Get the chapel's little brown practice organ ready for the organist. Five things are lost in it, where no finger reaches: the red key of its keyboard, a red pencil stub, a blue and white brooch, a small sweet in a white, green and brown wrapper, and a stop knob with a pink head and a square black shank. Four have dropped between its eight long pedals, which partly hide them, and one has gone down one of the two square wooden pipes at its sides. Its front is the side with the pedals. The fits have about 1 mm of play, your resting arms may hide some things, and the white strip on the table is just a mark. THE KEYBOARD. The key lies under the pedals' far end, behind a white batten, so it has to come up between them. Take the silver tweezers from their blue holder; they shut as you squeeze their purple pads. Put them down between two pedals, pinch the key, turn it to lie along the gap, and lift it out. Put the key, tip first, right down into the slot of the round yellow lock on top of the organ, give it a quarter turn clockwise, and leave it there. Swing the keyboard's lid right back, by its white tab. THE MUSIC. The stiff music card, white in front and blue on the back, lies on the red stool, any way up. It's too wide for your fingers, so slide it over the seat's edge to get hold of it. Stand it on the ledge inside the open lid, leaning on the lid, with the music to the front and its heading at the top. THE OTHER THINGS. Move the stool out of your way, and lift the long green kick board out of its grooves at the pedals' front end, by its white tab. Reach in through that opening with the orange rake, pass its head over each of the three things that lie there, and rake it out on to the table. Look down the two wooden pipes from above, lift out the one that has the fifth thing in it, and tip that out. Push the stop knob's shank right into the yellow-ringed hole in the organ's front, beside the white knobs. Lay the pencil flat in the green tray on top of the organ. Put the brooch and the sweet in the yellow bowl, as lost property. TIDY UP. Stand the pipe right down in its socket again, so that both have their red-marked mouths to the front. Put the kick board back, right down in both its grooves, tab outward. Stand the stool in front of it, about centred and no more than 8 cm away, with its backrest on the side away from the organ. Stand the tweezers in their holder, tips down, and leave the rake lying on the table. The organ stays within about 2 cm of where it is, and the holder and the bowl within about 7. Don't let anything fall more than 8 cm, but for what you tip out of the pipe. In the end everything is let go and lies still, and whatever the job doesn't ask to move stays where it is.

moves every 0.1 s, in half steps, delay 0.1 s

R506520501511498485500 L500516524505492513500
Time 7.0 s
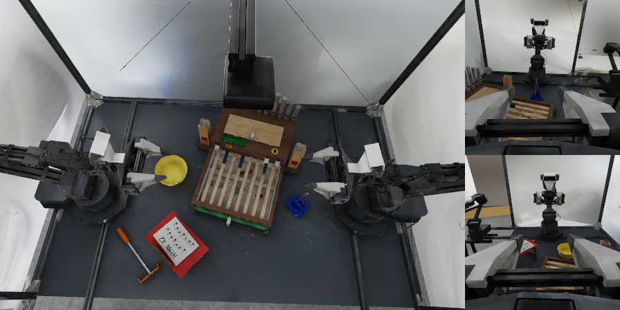C564 R550667320401488500500500600063 L464670324600495496496495400062

R512538503521498472500 L501532546511484525500
R518558504533502455494 L502552584514474543500
R514538502527502468494 L501528562511480531500
R507508499513500486500 L501504533503492512500
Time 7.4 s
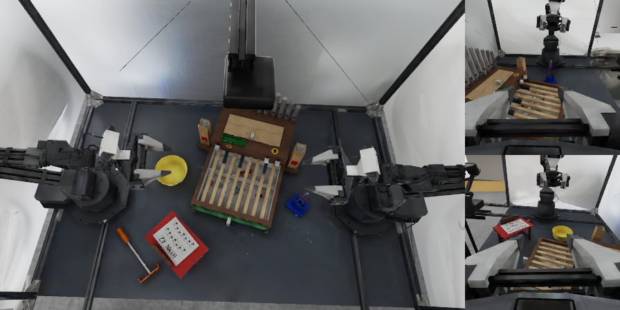C564 R552675321400507501500489599059 L464679333599513507507502400062

R500488496 L502484505
R497482497 L504480502
R498482495 L504480500
R498482495 L504480500
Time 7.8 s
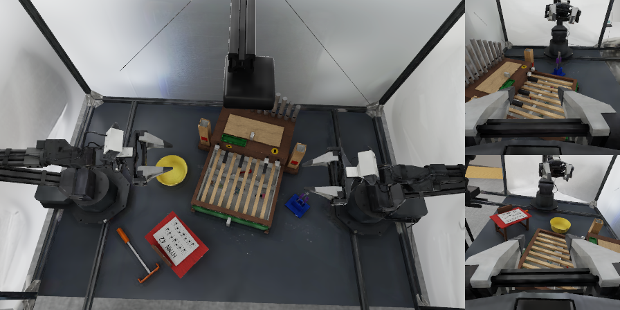C564 R553677321401512501500486599058 L464681335598517510510504401062

R497488497 L502482501
R498492499 L501492503
R499494497 L500494500
L499496502
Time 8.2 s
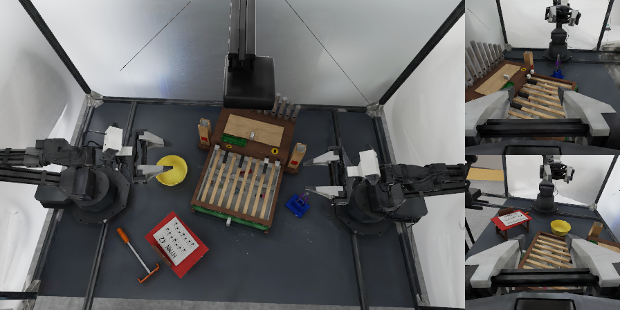C564 R553675320401511501499485599058 L464679335598516510509503400062

hold
hold
hold
hold
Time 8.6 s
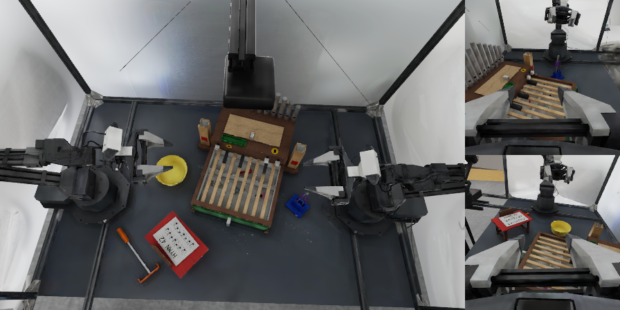C564 R553675320401510500499485599058 L464679335598516510509503400062

hold
hold
R492522508507502484485 L508510521501492512500
R486540516514504467485 L515518541504486521500
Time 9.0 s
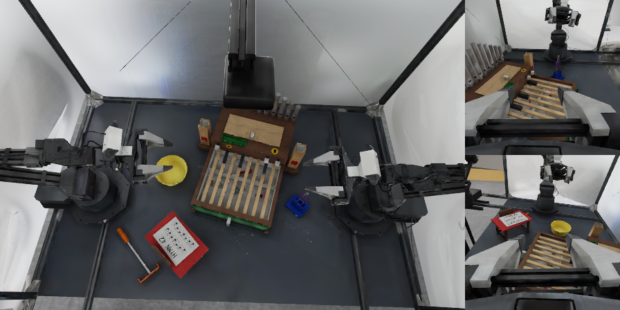C564 R552675320401512501499484599054 L464679335598516510510503401062

R485562524523504447492 L522536573506478540500
R486574527526504435500 L527546593510474552500
R494580524524500430500 L522558604506474562500
R503580523523496427500 L515562605500474565500
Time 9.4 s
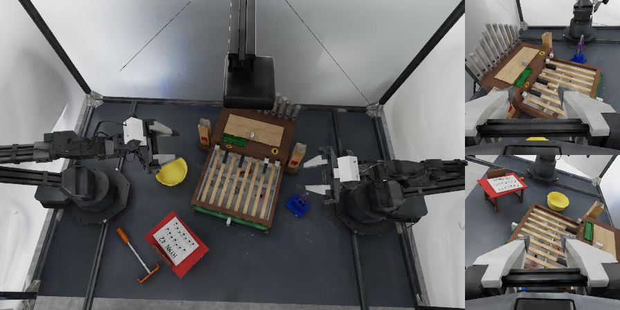C564 R550686323409542506492471595044 L469685348589539525521513403062

R517572516521490428500 L504570600492480568500
R526566511519488427500 L498570595489486570500
R535556504515482430500 L487574590481492568500
R541550501513478429500 L481574583473496567500
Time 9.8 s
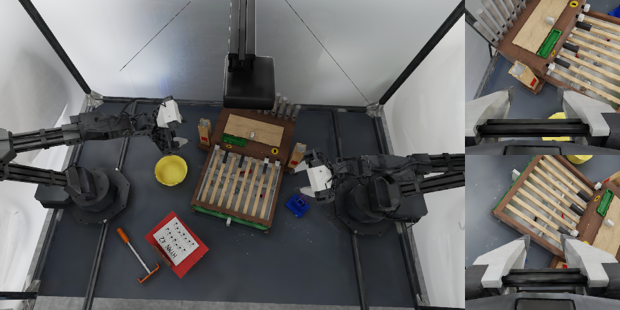C564 R552699326436577508470466589044 L470698367561572531525520405062

R548536495508472432500 L477570573465504561500
R552530490505470430500 L473566567457508558500
R557518486497468431500 L476556544463508540500
R559514484495468432500 L482546527472506525500
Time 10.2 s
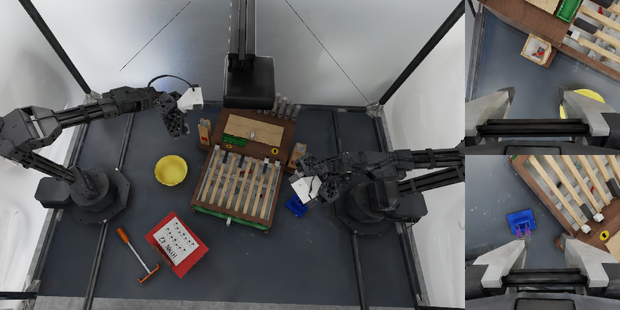C564 R559707324474596505441480579044 L466711381529595513518508402062

R544526489494478454500 L493524506485504509500
R527542494496488474500 L497504497495504502500
R514532497498496490500 L499492493
R513520499 L499490493
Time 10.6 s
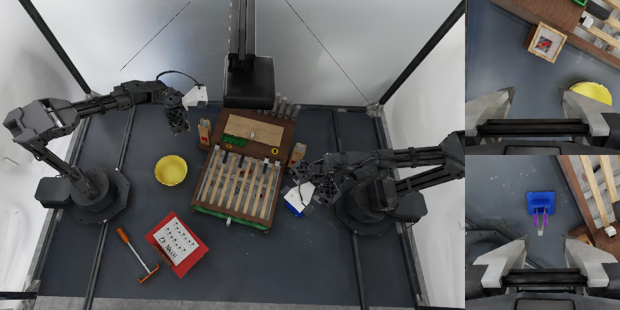C564 R564712322499600501429499570044 L464717384522597504517500401062

R515510500 L499492493
R515506500 L499490493
R515504500 L498492495
R515504500 L500492496
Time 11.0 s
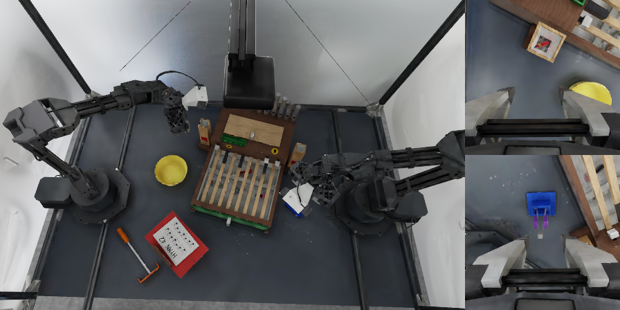C564 R564713322500600501429499570044 L464717383522598503516500401062

R511500500 L499492497
R506498501 L500494496
R504500500
hold
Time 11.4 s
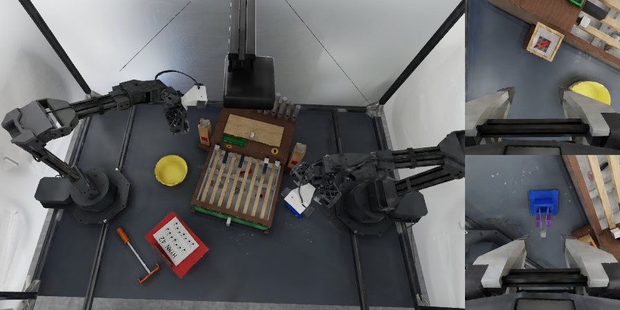C564 R565714322500600500428500570044 L464716383522597504516500401062

hold
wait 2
R499518497502502501500
R498536495 L499504497
R497554497502504501500
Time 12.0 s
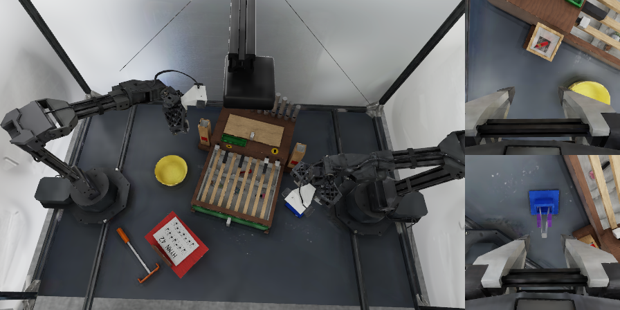C564 R566714322500600500429500570044 L464715383523597504516500401062

R498564495
R500564496
R502560496
R502538496500498500480
